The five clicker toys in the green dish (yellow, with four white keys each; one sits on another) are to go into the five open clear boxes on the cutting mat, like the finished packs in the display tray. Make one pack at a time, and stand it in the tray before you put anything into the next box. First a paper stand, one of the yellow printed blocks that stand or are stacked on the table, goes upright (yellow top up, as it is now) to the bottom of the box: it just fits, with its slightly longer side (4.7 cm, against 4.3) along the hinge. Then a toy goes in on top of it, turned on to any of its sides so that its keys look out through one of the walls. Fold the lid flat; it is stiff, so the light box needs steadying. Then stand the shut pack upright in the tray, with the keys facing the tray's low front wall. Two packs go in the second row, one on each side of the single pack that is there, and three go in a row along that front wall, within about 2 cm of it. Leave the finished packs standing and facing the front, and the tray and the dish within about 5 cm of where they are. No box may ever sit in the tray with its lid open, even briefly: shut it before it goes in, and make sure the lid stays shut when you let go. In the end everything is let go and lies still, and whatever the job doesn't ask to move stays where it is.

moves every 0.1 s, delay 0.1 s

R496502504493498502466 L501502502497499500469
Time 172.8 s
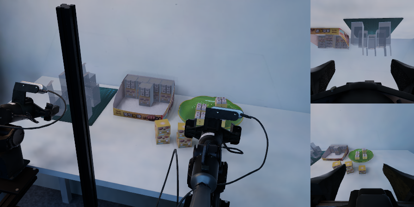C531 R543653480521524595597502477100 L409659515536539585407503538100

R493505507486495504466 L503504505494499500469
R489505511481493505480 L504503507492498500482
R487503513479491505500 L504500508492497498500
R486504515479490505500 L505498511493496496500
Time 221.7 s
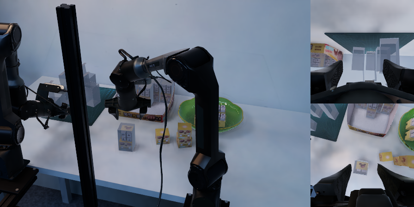C531 R478669511502590543600500497069 L414679544535549580407505537071

R497502490504508500500 L482511501496490503500
R498502491503506500500 L485511500496492503500
R499502492503505500500 L488510499496494503500
R499501493503504500500 L490510499496495503500
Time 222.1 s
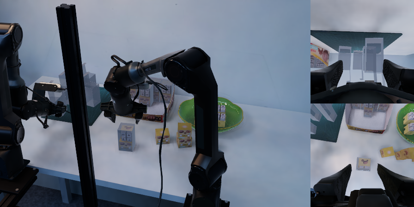C531 R476670508504589546599501488069 L408679547523549584403503525071

R499501493503504499500 L491510499496496503500
R499501494502504499500 L492511499496496502500
R499501494502504499500 L492511498496496502500
R500501494502503499500 L492511498496496502500
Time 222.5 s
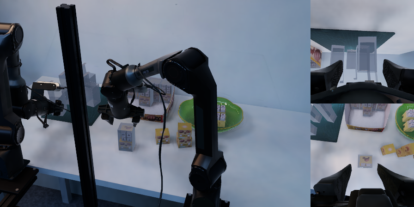C531 R474671505506588548599502485069 L405679549518548586402501520071

R501500496502502499500 L495510497496497502500
R503500498 L497510496496499502500
R504499499 L499510495496500502500
R504499500 L500511494495501502500
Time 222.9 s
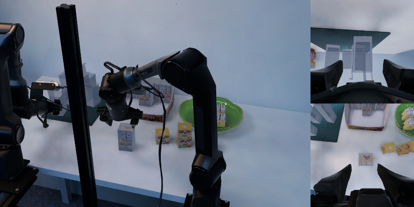C531 R473671504506587549599502483069 L403679550514548587401501516071

R503499500 L500511494495501502500
R503498500 L500511494495501502500
R503498500 L500511494495501501500
R503499500 L500511493495501501500
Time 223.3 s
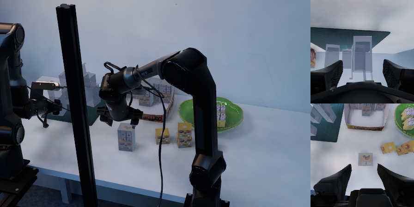C531 R474672504506587549598502483069 L403679550514547587401500516071

R503499500 L501511493495501501500
R503498500 L501511493495501501500
R503499500 L501511493495501501500
R503499500 L500511493495501501500
R503498500 L500511493495501501500
R503498500 L500511493495501501500
R503499500 L501511493495501501500
R503498500 L501511493495501501500
R503498500 L501511493495501501500
R503499500 L500511493495501501500
R503499500 L500511493495501501500
R503498500 L500510493495501501500
R503498500 L501509494495501501500
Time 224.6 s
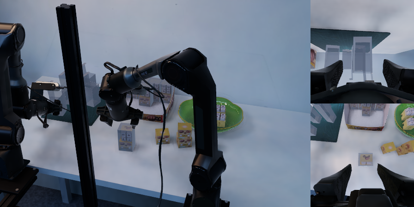C531 R474672504506587549598502483069 L403680550514548587401500516071

R503498500 L501509494495501501500
R503498500 L500509494496501501500
R503498500 L500507494496501501500
R502499500 L501507495496501501500
L501507495496501501500
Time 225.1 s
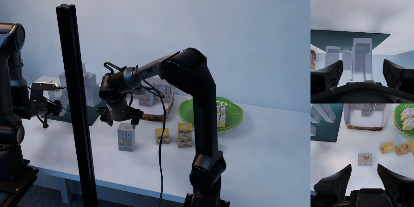C531 R474671504507587549598501483069 L403680550514549586401500516071

L501507495497501501500
L501506495497501501500
L501506495497501501500
L500507495497501501500
L500507495497501501500
R502509505 L502513506497501501500
R504519511 L504520517497500501500
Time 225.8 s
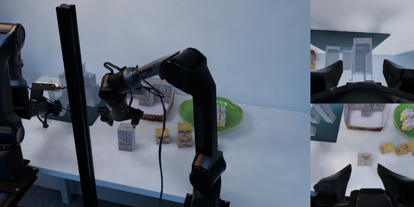C531 R474671504508587549598501483069 L403681550514549586401500516071

R503525515 L506523525497500501500
R502527517501500501500 L505524528
R500521514 L504520521
R499515510 L503517515
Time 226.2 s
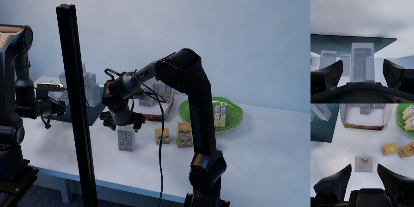C531 R476679508509586550598500483069 L404686559514549586401500516071

R499509507 L502513507497500501500
R499507505 L501512503497500501500
R499505504 L500511499496500501500
R499504503 L500509497496501501500
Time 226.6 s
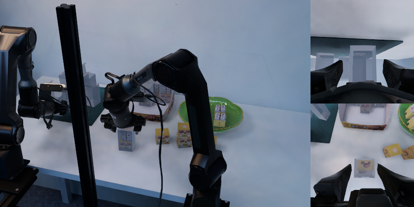C531 R476682510509586550598500483069 L405689563514549586401500515071

R499503502500500501493 L500508496497501501493
R499502502500500502493 L500508495496501501493
R499502501500500501486 L501508495496501501486
R499502501499500501486 L501507496497501501486
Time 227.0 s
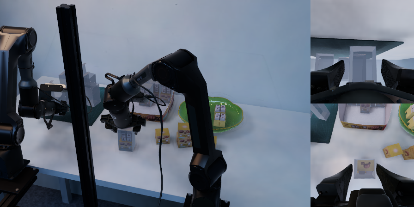C531 R476682510509586550598500483060 L405689563514549586401500515063

R499501502499500501486 L501507496497501501486
R499501502500500501486 L501507496497501501486
R499501502500500501493 L501507496497501501486
R499501501499500501493 L500507496497501501486
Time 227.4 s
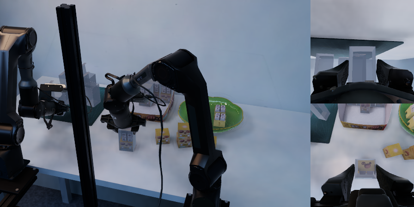C531 R476682510509586550598500483051 L405689563514549586401500515047

R499501501499500501493 L500507496497501501493
R499501502 L501507495497501501493
R499488502 L501507496497501501493
R500476503 L501507496497501501490
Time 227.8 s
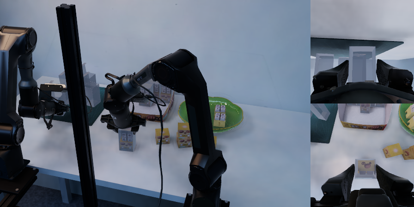C531 R476682510509586550598500483051 L405689563514549586401500515047

R504468512500502502490 L501507495497501501490
R508464521500503502490 L501507496497501501490
R513472530500504502490 L500507496497501501490
R516479535500504502490 L500507496497501501490
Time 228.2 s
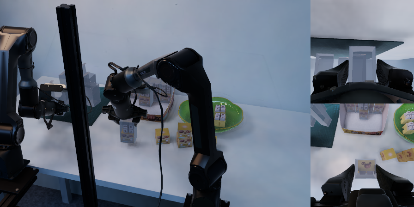C531 R478674514510586549598500481051 L405689563514549586401500515047

R517484538501504502490 L501507495497501501490
R517487539501504502490 L501507495497501501490
R517489539500503502490 L501507496497501501490
R517489539500503502490 L500507496497501501490
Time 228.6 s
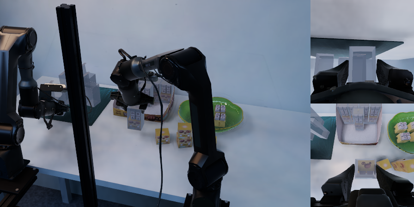C531 R484669526511586550597502476051 L405689563514549586401500515047

R517490539 L500507495497501501490
R517491540501502501490 L501507495497501501490
R517494540 L501507495497501501490
R517495540 L501507495497501501490
